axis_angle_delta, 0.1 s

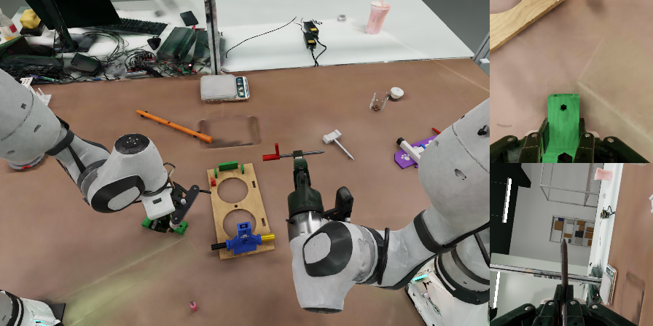R 269 -174 263, 99 -10 0, -2 -16 -99, 7. L 252 173 16, -4 -5 -100, -88 48 1, 34. Camera -202 3 857, 62 -6 -79, -10 -99 0

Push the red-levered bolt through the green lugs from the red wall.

right position: 1.1 3.3 2.4; rotation: -0.59 -0.19 0.78 5.1; gripper: 0.0
left position: 0.0 0.0 0.0; rotation: 0.00 -0.02 -1.00 0.1; gripper: 0.0
